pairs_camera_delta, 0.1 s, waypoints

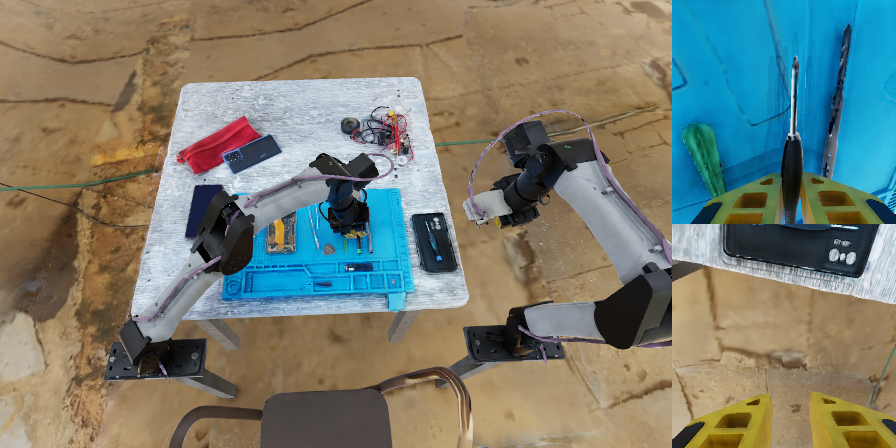R 353 -20 819, -3 35 94, -28 -90 33, 19. L 56 24 964, 32 55 77, 95 -20 -25, 8. Camera 876, 0 -49 -87

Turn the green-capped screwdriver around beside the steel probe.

R: position x=+0 y=+0 z=+1 rotation rx=+0.1 ry=+0.1 rz=+0.3 grip=+1 | L: position x=-1 y=+1 z=+1 rotation rx=-0.1 ry=-0.1 rz=+0.2 grip=-8
